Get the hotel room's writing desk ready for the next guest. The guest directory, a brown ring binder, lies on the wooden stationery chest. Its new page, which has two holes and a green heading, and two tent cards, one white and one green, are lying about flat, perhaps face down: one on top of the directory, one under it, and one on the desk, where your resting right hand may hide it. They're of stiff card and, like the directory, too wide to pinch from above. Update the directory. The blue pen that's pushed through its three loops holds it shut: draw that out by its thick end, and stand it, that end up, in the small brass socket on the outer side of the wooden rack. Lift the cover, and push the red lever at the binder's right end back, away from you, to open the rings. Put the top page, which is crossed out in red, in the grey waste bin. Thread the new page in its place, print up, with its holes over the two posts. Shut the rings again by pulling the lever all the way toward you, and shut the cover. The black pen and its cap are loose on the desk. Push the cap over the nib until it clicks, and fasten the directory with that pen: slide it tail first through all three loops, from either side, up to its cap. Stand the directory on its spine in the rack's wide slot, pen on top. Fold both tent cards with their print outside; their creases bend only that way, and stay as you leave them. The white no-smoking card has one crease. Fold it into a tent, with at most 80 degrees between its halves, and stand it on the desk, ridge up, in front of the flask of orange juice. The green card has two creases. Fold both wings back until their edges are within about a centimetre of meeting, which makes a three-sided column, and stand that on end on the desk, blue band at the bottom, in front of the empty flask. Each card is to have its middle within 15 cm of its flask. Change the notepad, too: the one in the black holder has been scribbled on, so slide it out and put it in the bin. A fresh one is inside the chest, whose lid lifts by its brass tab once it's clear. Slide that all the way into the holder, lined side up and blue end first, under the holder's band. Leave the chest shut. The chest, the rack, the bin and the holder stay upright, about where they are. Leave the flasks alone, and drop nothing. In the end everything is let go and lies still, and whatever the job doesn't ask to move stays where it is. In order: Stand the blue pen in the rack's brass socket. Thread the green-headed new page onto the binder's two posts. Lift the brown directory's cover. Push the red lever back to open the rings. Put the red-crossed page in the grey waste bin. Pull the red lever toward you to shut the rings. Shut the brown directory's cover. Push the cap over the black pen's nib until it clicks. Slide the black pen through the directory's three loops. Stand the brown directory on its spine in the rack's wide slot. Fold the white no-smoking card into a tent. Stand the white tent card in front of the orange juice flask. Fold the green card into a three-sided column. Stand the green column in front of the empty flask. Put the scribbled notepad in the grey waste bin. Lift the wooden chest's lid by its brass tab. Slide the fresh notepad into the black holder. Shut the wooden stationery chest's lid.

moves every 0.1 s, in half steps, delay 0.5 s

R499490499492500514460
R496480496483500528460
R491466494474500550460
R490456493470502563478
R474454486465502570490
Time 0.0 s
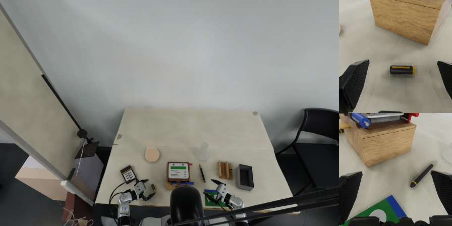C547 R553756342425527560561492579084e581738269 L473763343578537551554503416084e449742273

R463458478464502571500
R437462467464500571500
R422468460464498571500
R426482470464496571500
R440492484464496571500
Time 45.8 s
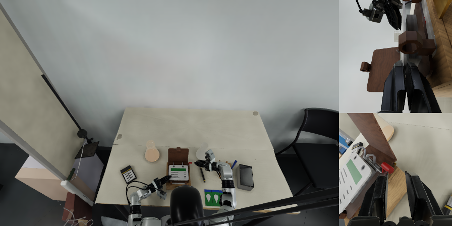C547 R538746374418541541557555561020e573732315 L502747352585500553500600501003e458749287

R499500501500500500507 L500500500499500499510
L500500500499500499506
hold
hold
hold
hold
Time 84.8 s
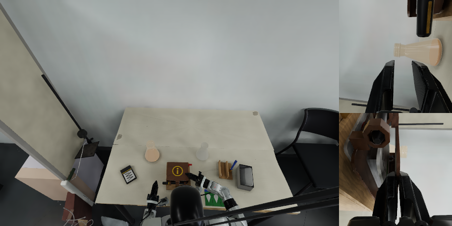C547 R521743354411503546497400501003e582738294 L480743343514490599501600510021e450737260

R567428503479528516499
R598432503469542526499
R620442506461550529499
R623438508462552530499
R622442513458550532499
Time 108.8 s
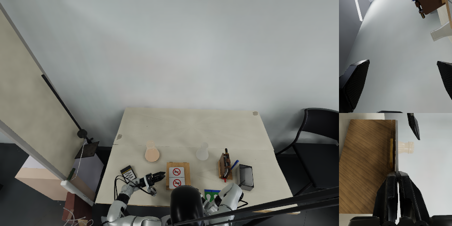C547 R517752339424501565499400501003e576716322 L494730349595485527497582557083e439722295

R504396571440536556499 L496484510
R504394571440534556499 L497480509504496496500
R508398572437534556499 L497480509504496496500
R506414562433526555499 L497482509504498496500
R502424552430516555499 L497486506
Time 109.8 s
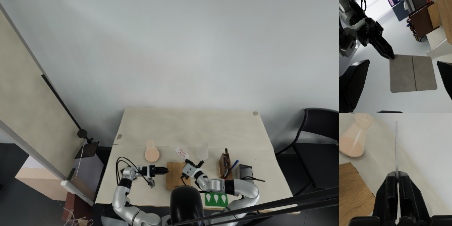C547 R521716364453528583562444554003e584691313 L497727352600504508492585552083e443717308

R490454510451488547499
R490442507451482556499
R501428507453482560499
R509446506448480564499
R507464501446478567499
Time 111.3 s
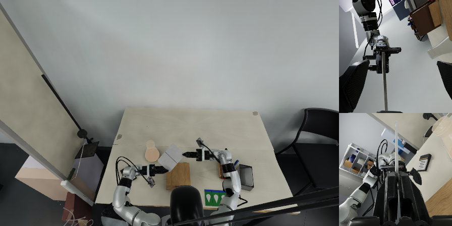C547 R516707366400504505507585553003e573709325 L497726353600504508492585552083e443716308

R508474477509498514498
R508470489506498514498e503512494
R507468496504498513498e497506500
R510468496504498513498
R511470497504500513498
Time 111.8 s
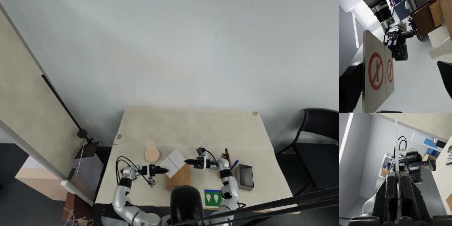C547 R519717360402479500480593532003e574719322 L497726352600504508493585552084e443716308

R511470497504500513498
R508472497503500511498
R507476499502498510498
R506482500501500507498
R504490501
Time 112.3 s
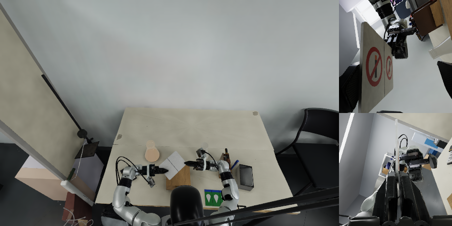C547 R518717358402479499479592533003e574722321 L497725352600503508493585553084e443716308

R503494503
hold
hold
hold
L501480490493494507500
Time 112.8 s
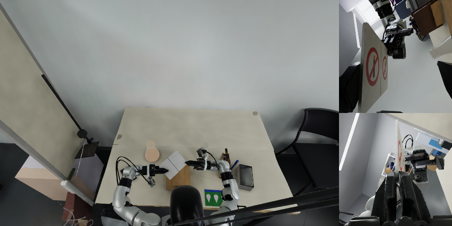C547 R519714357403474498475591534004e575722320 L497725352600503508493585553084e443716308

L504462479486490511500
L508442469482488513500
R499508501 L515432464482492510500
R497514503 L518424462483492509500
R497516503499500493498 L518424462485492507500
R499516501499500493498 L515442473489496500500
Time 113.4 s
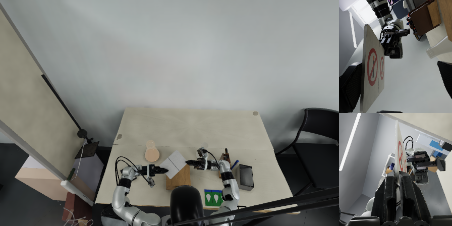C547 R520713357404473498474590534005e575721320 L497725352599507511488586550084e442715307

R497512500 L514466483494502494500
R499506499 L508482494499502493500
R500504500 L507486496501502493500
L506486497501502493500
L504486499501502493500
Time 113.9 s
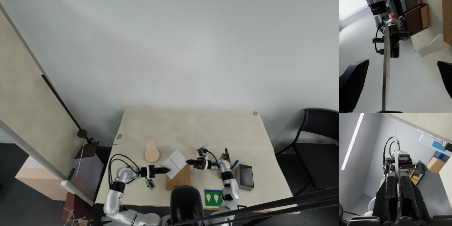C547 R520712357404472498473590535003e575721321 L497715346595524520470588536084e438706300

L503486500
L503490500
L500494500
hold
hold
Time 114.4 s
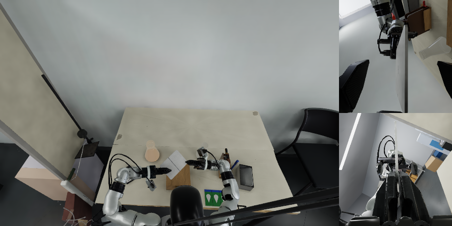C547 R520713357404474498474590534003e575721321 L499713345595523519471590534084e438705300

hold
hold
L500504503504502499460
L499508504510504496460
L499510504508504497460
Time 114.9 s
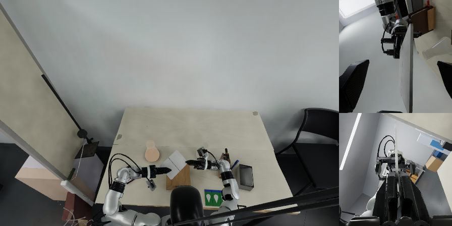C547 R520713357404473498474590534003e575721321 L499712345596521518474590534084e438705300

L496506504506500500460
L497502503503500500462
L499502501501500501478
hold
hold
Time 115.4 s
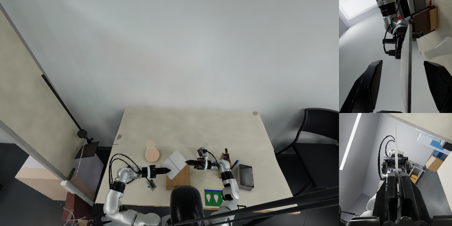C547 R520713357404473498474590534003e575721321 L499712345597518517477590537045e438706300

hold
hold
hold
hold
hold
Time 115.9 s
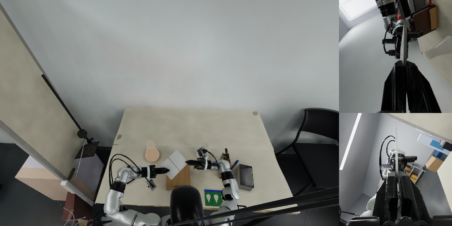C547 R520713357404473498474590534003e575721321 L499713345597518517477589539003e438707301

hold
R500500500500500500514
R500500500500500500512
R500500500500500500508
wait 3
R487496499
R476492499
R477490497
R490492499
R497494500
R499496499
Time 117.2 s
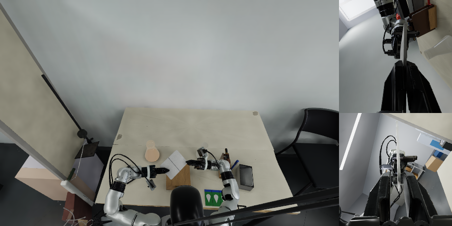C547 R520713357404474498475591534014e575721321 L499713345597519517476589539003e438707301

R499496499
R499494499
R499496499
hold
hold
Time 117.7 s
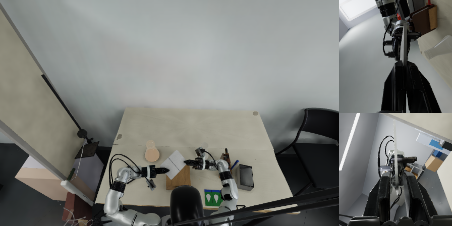C547 R517713357403474498475591534014e574722321 L499713345597518517476589539003e438707301

hold
hold
R499502501499500501487
R499502501500500500487
hold
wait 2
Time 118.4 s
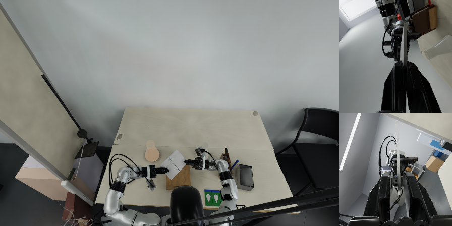C547 R517712357404473498474590534014e574722321 L499713345597518517476589539003e438707301

hold
hold
hold
L500502500500500500540
L500500500500500500540
L500502500500500500540
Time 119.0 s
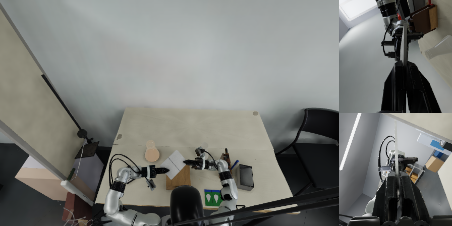C547 R516712357404473498474590534003e573722321 L499713345597518517477589539003e438706301

L499502499500500500540
L500502500500500500538
L500502500500500500523
L500502500500500500507
hold
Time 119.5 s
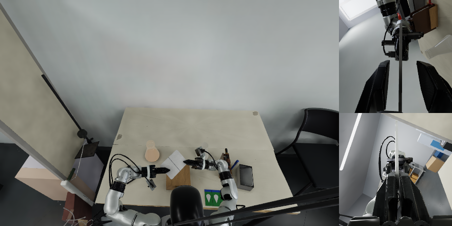C547 R517712357404473498474590534003e573722321 L499713345597518517477589539039e438706301

hold
hold
hold
hold
L484502490
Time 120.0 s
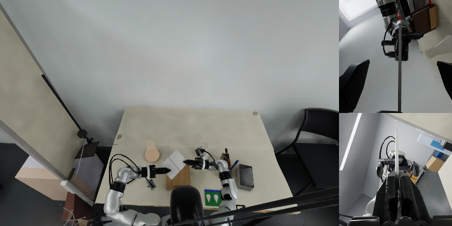C547 R517712357404473498474590534003e573722321 L499713345597518517477589539083e438706300

L469504481503502497500
L449512469506504497500
L440514461510506496500
L450534485515510493500
L466550512522514488500
L485558536524514487500
L489564545518508493500
L515544551511506497500
